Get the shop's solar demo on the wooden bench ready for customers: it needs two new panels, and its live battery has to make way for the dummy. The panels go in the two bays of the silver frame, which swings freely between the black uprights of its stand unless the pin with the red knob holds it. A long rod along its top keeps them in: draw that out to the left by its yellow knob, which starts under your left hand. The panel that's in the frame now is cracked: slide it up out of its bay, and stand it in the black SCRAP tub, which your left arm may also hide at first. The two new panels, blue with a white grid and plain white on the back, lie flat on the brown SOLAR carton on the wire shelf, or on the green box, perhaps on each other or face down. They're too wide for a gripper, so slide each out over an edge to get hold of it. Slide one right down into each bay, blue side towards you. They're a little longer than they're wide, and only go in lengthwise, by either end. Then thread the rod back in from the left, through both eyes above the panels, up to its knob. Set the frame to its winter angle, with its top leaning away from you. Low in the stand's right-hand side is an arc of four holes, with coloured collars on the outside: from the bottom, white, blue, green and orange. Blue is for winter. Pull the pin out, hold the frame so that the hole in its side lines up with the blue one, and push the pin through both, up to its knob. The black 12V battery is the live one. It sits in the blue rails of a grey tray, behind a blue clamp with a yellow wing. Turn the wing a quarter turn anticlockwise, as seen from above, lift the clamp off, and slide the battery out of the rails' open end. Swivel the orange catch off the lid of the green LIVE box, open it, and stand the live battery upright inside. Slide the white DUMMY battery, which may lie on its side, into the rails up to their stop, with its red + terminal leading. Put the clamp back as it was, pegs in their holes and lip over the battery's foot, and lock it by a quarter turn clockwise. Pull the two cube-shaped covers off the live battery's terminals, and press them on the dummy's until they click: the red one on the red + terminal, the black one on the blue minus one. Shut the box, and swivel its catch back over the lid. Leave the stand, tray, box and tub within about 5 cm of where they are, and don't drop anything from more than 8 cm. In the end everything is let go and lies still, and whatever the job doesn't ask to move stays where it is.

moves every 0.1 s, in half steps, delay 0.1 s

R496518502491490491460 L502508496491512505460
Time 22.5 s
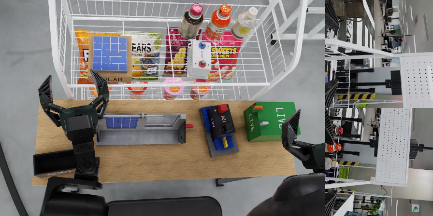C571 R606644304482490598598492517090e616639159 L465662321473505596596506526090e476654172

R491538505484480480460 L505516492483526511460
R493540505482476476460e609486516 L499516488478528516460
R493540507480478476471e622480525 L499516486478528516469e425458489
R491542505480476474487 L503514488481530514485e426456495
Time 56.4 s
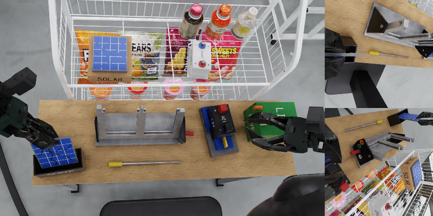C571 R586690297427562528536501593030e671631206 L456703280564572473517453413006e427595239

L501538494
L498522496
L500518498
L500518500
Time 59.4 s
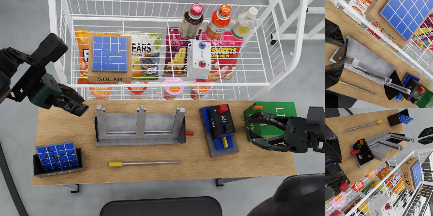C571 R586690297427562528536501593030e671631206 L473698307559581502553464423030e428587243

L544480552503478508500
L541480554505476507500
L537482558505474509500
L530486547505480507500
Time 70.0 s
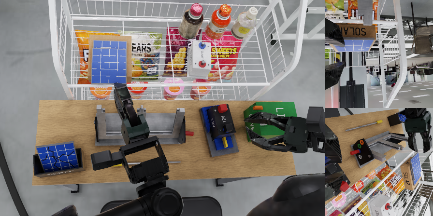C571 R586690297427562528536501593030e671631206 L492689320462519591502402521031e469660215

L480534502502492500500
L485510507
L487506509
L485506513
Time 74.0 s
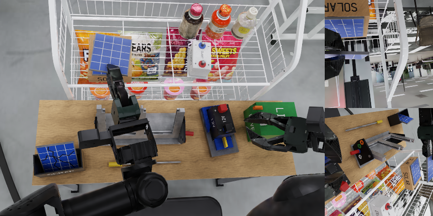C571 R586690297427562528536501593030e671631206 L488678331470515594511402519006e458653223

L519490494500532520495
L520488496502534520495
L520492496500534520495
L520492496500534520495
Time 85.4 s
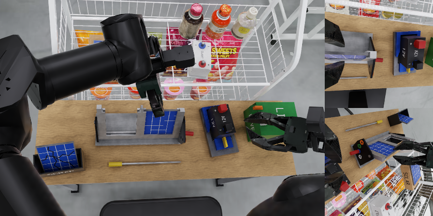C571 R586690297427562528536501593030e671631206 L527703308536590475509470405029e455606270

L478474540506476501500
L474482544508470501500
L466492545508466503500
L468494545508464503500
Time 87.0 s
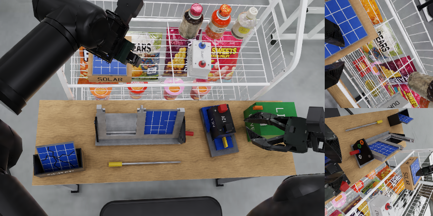C571 R586690297427562528536501593030e671631206 L501695346524592531588493452030e448612263

L466496547510462501500
L464498545508462503500
L466496545508462503500
L468498541508464501500
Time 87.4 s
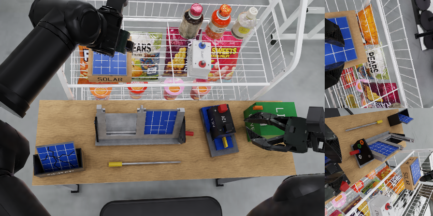C571 R586690297427562528536501593030e671631206 L492694357510589544598498482030e450616262

L480500524504480500500
L486506521498484500500e515494515
L484510525496482500500
L480508526496482502500
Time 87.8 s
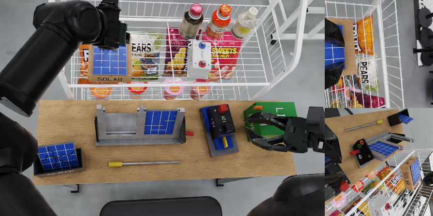C571 R586690297427562528536501593030e671631206 L489695362502589546600498499030e453617264

L485514515490490501500
L495514508488496501500
L493512505490498501500
L494512503490498499500
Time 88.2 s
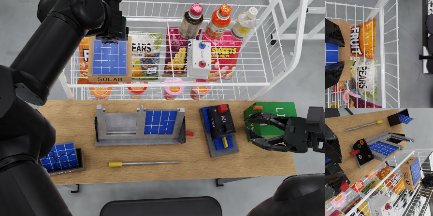C571 R586690297427562528536501593030e671631206 L487698365499592540600499505030e460615269

L492512503490498501500
L494512503490498501500
L496510504492500501500
L494502503
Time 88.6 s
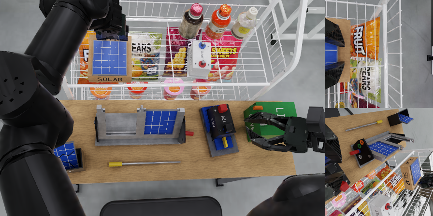C571 R586690297427562528536501593030e671631206 L487701365499594533600499505030e466613273

L494498501
L496498500
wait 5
L496502504
L493506507
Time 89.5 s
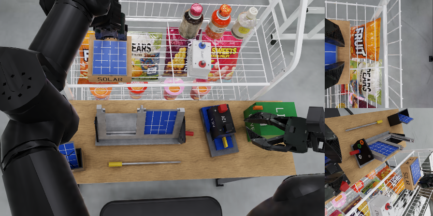C571 R586690297427562528536501593030e671631206 L486701366499595532600499505030e469612275

L493510505500498498500
L496514502
L496510496
L501508490498500502500
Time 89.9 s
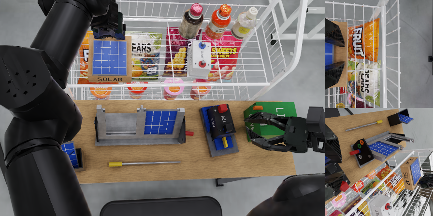C571 R586690297427562528536501593030e671631206 L485702367499594533600499506030e470612275

L502506478494500499500
L505506468490500499500
L502506476492500499500
L504506480494500499500
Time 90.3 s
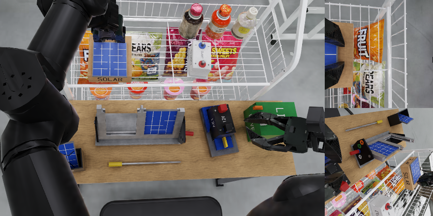C571 R586690297427562528536501593030e671631206 L485703364499595530600499506030e469612275

L504506476492500499500
L502506476492500497500
L501506484
L499506484
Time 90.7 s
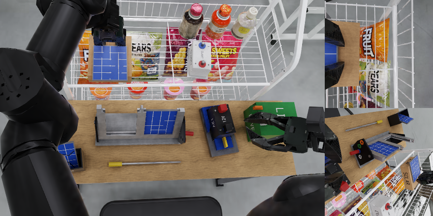C571 R586690297427562528536501593030e671631206 L485702360499597526600499506030e468612275

L502506482496500500500
L502508480494502499500
L504508478492502499500
L504508482
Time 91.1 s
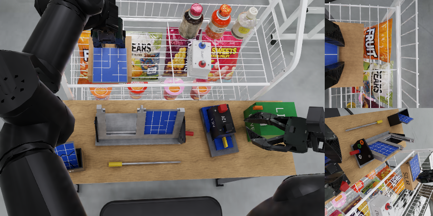C571 R586690297427562528536501593030e671631206 L485702358500597524600499506030e467612274

L501508488
L501506494
L501506494
L501506494
L501506494
L501506494
L501506494
L501506494
L501506494
L501506494
L501506494
L500506496
L500506496
L500484500510498501500
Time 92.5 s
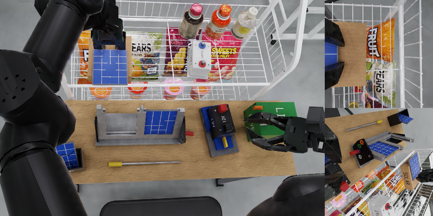C571 R586690297427562528536501593030e671631206 L486702357500597523600499506031e466613273

L500464504522496502500
L504458502529490495500
L518462498529486487500
L513476485528480482500
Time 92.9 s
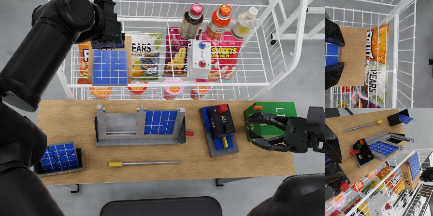C571 R586690297427562528536501593030e671631206 L484698356499593536599497512031e454618263

L514482479526476480500
L512488475524476480500
L514488475524476480500
L510488475524476480500
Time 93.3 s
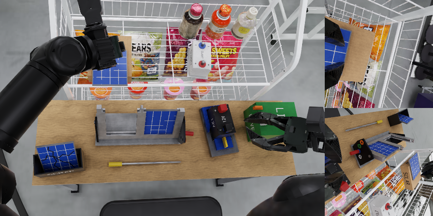C571 R586690297427562528536501593030e671631206 L486696352503586552594481527031e442626247

L510488473524476480500
L508488473524474482500
L510486473524474480500e483512446
L510488473524476478500e488512451
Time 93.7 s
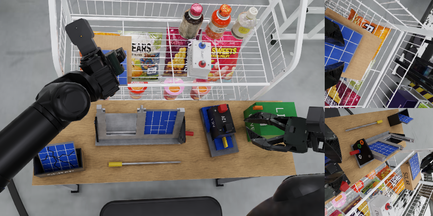C571 R586690297427562528536501593030e671631206 L487694346502575566584463539031e438631234

L506490472524476482500
L509492471522474480500
L508488473522474478500
L506490472524474480500
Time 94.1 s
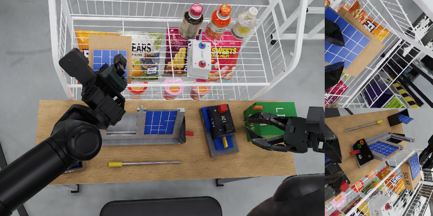C571 R586690297427562528536501593030e671631206 L488693341499565576572447545031e437635225

L506490474524474480500e513520485
L506494472522474480500e516518497
L506490472522476482500
L508490473522474480500
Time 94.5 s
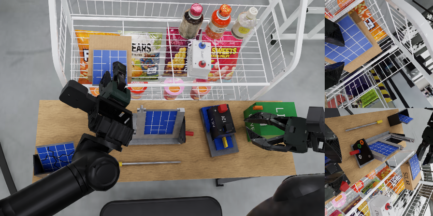C571 R586690297427562528536501593030e671631206 L488691335491550586552429547031e441641220

L502496472522474480500
L502496472522474480500e540532504
L499496472522472480500e541528514
L506490476524474482500
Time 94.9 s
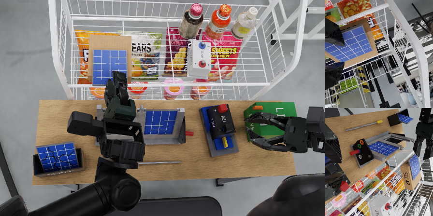C571 R586690297427562528536501593030e671631206 L489691329480538590532415542031e450649217

L504492474524474482500
L499496472522474482500
L495496471522472480500e561532489
L492502475522472480500e568530486
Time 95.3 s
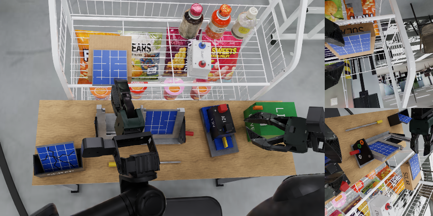C571 R586690297427562528536501593030e671631206 L491689323468526591513406531031e463657214

L500510476522474482500
L491536485515480487500
L488554495507488495500
L486528503504492500500
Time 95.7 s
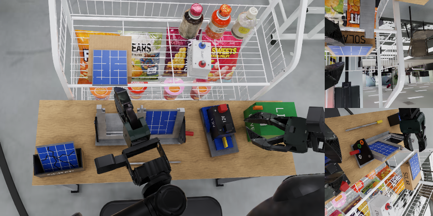C571 R586690297427562528536501593030e671631206 L491695319458519589499402521031e474662211

L491508505
L491508507
L489506513
L488500519
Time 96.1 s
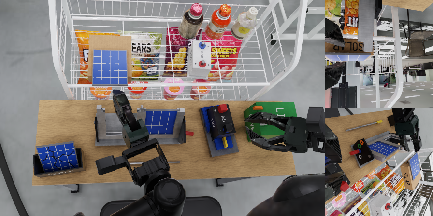C571 R586690297427562528536501593030e671631206 L490700319456518588498402520031e476663212

L483498529
L481498534
L481496532
L486492521
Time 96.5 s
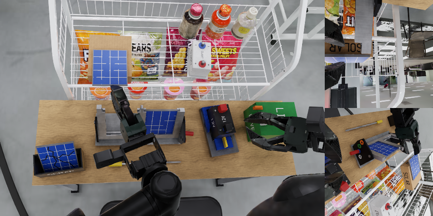C571 R586690297427562528536501593030e671631206 L489701323457519588498402520031e476663213

L488494517e490496517
L488496517e490496519
L488490521
L488494517
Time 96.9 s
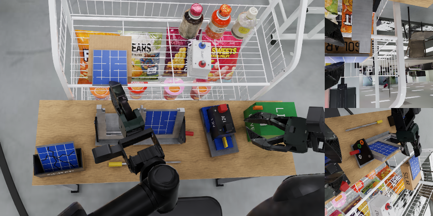C571 R586690297427562528536501593030e671631206 L487702327456519588498402520031e476662216

L488496517
L486494519
L489492515
L493492509
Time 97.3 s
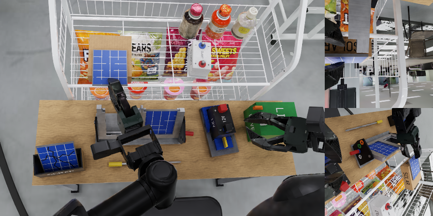C571 R586690297427562528536501593030e671631206 L486702329456518588498402520031e475662218

L495494506
L495492506
L493492505
L493492505
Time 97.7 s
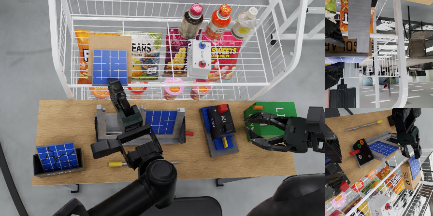C571 R586690297427562528536501593030e671631206 L486702330456518588498402520031e476662218

L496494504
L496496502
hold
hold
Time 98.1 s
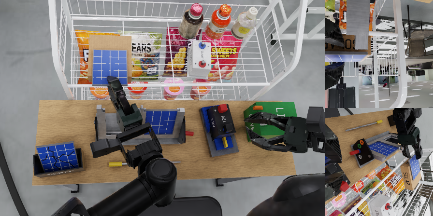C571 R586690297427562528536501593030e671631206 L486701330456518588498402519031e476662218

hold
L500500500500500500469
L500500500500500500469
L500500500500500500478
L500502498498500500495
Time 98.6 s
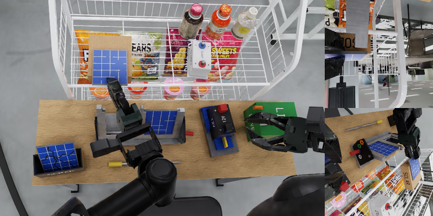C571 R586690297427562528536501593030e671631206 L485701331456517588499402518006e475661219

L500464498498500500495
L500424498498500500495
L506404505502506500495
L513404507504510502495
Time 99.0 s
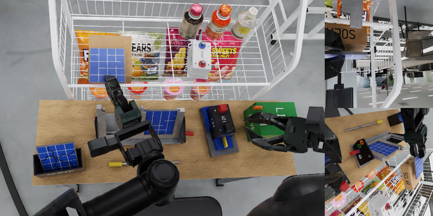C571 R586690297427562528536501593030e671631206 L484692330455520587498402521006e470659222

L510434499501520512495
L510454497500530518495
L508470497500536520495e418460475
L516478499500536518495e424456473
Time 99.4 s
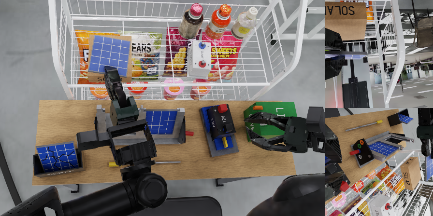C571 R586690297427562528536501593030e671631206 L486680330468516593511403520006e458653222

L510488495498534518495
L512490495498536520495
L510490495498534520495
L512492495498534520495
